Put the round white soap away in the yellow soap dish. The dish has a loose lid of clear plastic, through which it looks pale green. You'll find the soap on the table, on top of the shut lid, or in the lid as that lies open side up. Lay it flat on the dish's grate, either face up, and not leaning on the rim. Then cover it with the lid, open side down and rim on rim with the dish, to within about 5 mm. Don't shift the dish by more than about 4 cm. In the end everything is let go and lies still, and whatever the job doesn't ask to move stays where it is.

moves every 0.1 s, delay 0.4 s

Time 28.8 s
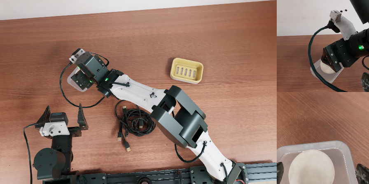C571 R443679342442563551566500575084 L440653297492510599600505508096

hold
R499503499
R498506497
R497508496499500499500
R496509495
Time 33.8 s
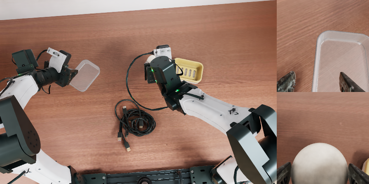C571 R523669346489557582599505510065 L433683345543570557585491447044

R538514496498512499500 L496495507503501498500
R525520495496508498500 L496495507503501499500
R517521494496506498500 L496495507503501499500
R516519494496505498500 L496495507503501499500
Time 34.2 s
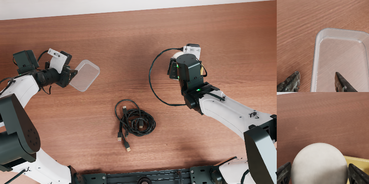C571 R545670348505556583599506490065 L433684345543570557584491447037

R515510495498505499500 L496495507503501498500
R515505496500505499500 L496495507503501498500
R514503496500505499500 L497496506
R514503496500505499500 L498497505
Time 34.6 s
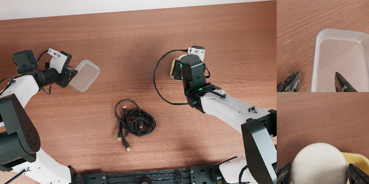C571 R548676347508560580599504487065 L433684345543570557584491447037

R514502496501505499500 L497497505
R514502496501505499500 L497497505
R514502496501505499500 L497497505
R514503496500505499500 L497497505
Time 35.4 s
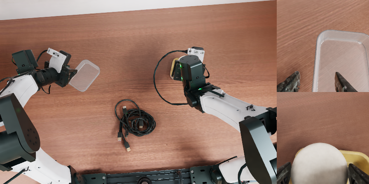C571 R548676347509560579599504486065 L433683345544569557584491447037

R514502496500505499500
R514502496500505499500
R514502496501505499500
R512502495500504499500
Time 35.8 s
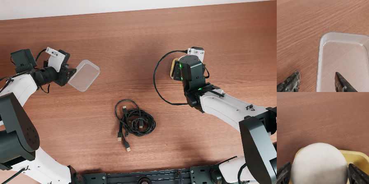C571 R548676347509560579599504486065 L432683346545568558584491446037

R508500497
R506497499
R506497499
R505497499
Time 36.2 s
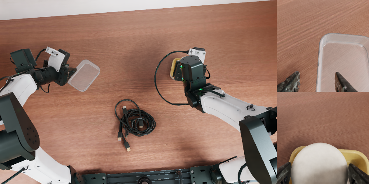C571 R550677346511561579599503484065 L432683346545568558584491446037

R505497499
R505497499
R505497499
R505498499
R504497499
R504498498
R503498498
R503498498
R503497499
R503497499
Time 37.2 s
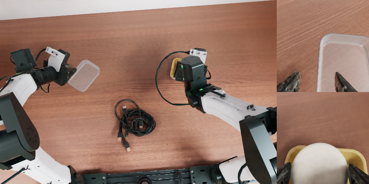C571 R551678346512561579599503483065 L432683347545568558584491446037

R502500499
R501503499500501500500
R501506499499501499500
R501507499
R500508498498501499500
R500508498498501499500
R500509498498501499500
R500510498497500499500
R500507498
R499506498
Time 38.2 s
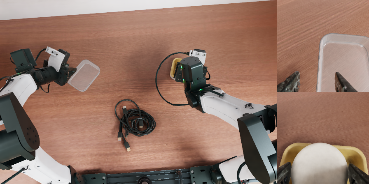C571 R551680346513562577598502482065 L432683347545568558584491446037

R499507499498500499500
R500510498
R499511498497500499500
R499507499
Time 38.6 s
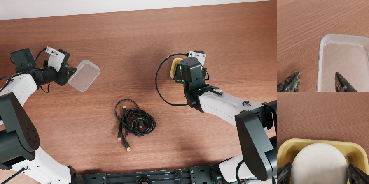C571 R552682345514564576598501482065 L432683347545568558584491446037

R499503499
hold
hold
hold
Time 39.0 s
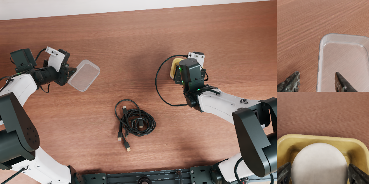C571 R552685345514566574598499482065 L432683347545568558584491446037

hold
L499503499499501500500
L499506499497503500500
L499509498496504499500
L499509497497504499500
L499508496498503499500
L500507495498502499500
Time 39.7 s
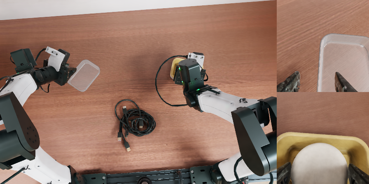C571 R552685345514566574598499482065 L432683347545568557583490446037

L499508495
L500509494497501498500
L500509494497501498500
L500509494497500498500
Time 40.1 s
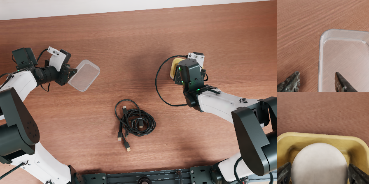C571 R552685345514566574598499482065 L432686347547570554582488443037

L499506495
L499504496
L499503496
L499502496
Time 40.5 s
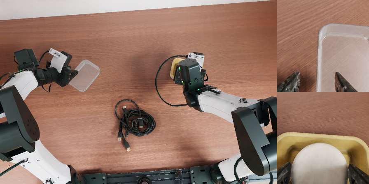C571 R552685345514566574598499482065 L433689346548571552581487443037

L499502496
L499501496
L499502496
L499502496
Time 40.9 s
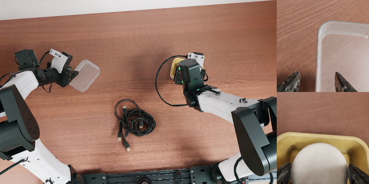C571 R552685345515566574598499482065 L433689346548571552581486443037

L499502496
L499501496
L499501496
L499501496
L499502496
L499501496
L499502496
L500502497
L500502497
L500502496
L500502497
L500502497
L500502496
L500502496
L500502496
L500502496
L501502497
L501502497
L501502497
L501502497
R500500501500500500514 L501502497499501499495
R500500501500500500514 L501502497499501499495
R499500501500500500509 L501501498499500500491
L500500500500500500491
L500500500500500500491
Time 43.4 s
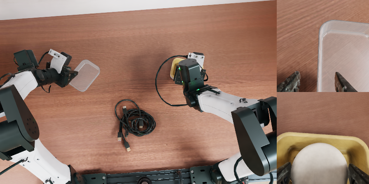C571 R552685345515566574598499481070 L432689346549571552581485444035

L500500500500500500491
L500500500500500500491
L500500500500500500491
L500500500500500500493
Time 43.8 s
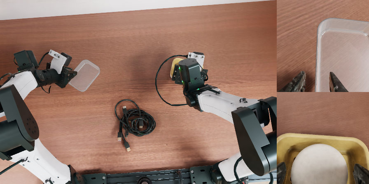C571 R552685345515566574598499481078 L432690345549571551581485443022

L500500500500500500495
L500500500500500500495
hold
hold
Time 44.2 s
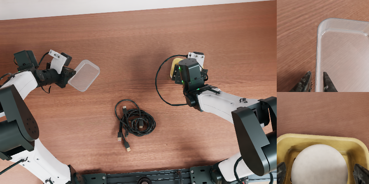C571 R552685345515566574598499481078 L432690345549571551581485443008

hold
hold
R499495500502500501500 L500496500
R499491501503500501500 L500491501502500501500
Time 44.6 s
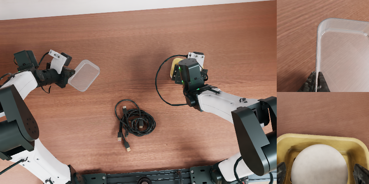C571 R552685345515566574598498481078 L432690345549571551581485443002

R498478502506499502518 L499477503506500503500
R497465504510499504518 L498462506509500504500
R494454500512495506509 L498448507512500505500
R491452494511491506500 L498437507514499506500
R484461478508480507500 L506441501508497500500
R479474463504471505500 L513450495501496494500
R473483452502461504500 L525463488490493485500
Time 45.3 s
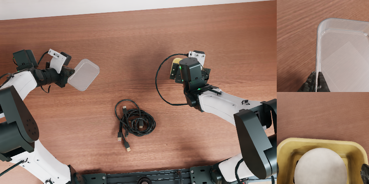C571 R552678346513562578598502482095 L432685346548569554581488443002

R469485448503456504500 L533468485484490478500
R466487443505453504500 L541468484479488474500
R462488440507450503500 L546466482475486473500
R461489438510450503500 L546466482472485474500
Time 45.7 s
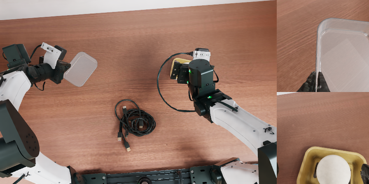C571 R546665339491554584599511503095 L434674343549568554583484446002

R460488437513450504500 L544467483471485476500
R461489437515451504500 L543468483471485478500
R462489437517453505500 L543470482470485480500
R463493447515460504500 L543470481468484482500
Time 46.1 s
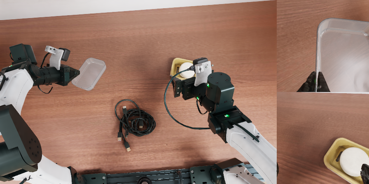C571 R538659324455547576589513545095 L447671334561569538579447469002

R465497457513468504500 L543470481467484484500
R468504473508478503500 L544471480464484486500
R469513483503484501500 L545472478461484488500
R477517489498491500500 L545473478461484490500
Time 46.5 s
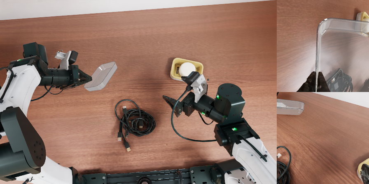C571 R527653310425533557561506579095 L459667326571567521567426504002

R485515492498495499500 L543475479461484492500
R493509494 L542476478460484495500
R498507495 L542476478460484497500
R499505495 L542477477459485499500
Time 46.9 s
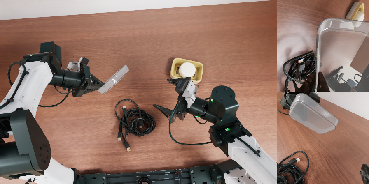C571 R517653306414527544546500589095 L473663317578563503555430545002

R499505494 L542478476458485500500
R499505494 L540479477459486502500
R500505494 L539481477460486503500
R500505494 L530484483468489503500
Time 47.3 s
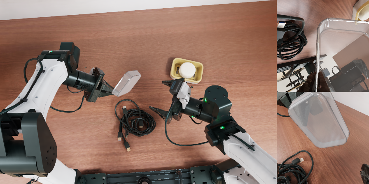C571 R515654306414527543545500589095 L486660309580558487545456578002

R500505494 L522487488475491503500
R500505494 L513489494485494502500
R500505494 L508492497492496501500
R500505494 L506494498495498500500
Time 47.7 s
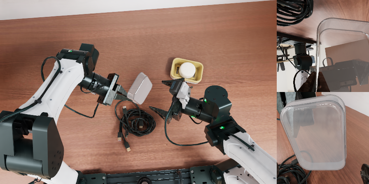C571 R515654306414527543545500589095 L497656301581553474536491593002

R500505494 L505494498
R500505494 L505495498
R500503496 L505495498
R499502496 L505495498
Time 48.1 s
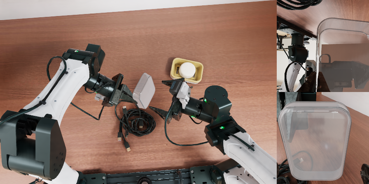C571 R515654306414527543545499589095 L499655300581551472531502595002

R500502497 L505495498
R500502497 L505495498
R500502497 L505495498
R500502497 L504496498
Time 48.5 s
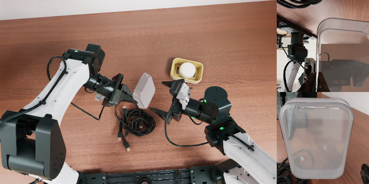C571 R515655305414528543544500590095 L499655300581551472531503595002

R500502497 L502497499
R500502497 L501498499
R500501498 L501498499
L501498500
L501498500
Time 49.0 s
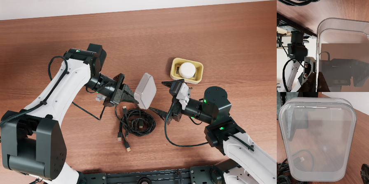C571 R515655305414528543544500590095 L500654300581551471531504595002

L500498500
L500498499
hold
hold
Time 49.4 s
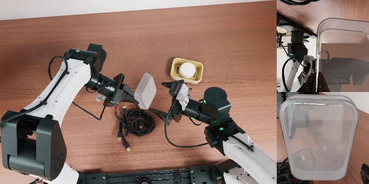C571 R515655305414528543544500590095 L500654299581551471531505595002

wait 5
R497501500
R495502501500499501500
R493504503
R493508504498500501500
R492509503
R495508504
R495509504497501499500
R495508506
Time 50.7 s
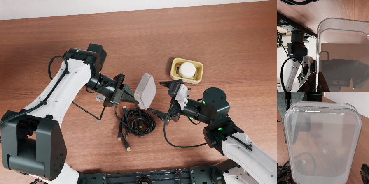C571 R513654305412524541542498591095 L500654299581551471531505595002

R493507507
R493506507
R492503508
R493501509
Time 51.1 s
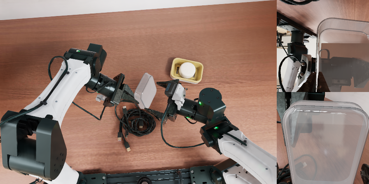C571 R510656305412524541542499591095 L500654299581551471531505595002

R494500508
R495497507
R496496507
R496495506
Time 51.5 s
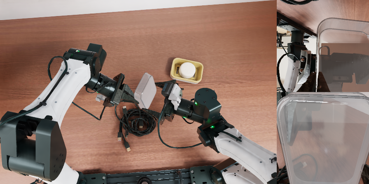C571 R509658306413526541543500590095 L500654299581551471531504595002

R496495506
R496495506
R496495506
R496495506
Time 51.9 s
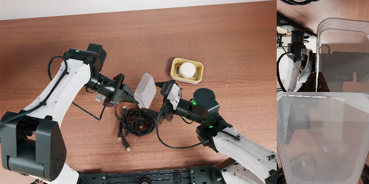C571 R509659306413526542544501590096 L500654299581551471531504595002

R496495506
R496495506
R496494505
R498495504
R499498502
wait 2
R500499502
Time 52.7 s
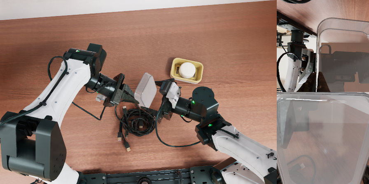C571 R508658307413526542543500590096 L500654299582550471531504595002

R500499502
R500499502
R500499501
R500499501
R500499501
R500498502
R500499501
R500499501
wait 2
R500499501500500500495
R500499501500500500495
R500499501500500501491
R500499500500500501491
R500500500500500500491
R500499500500500500495
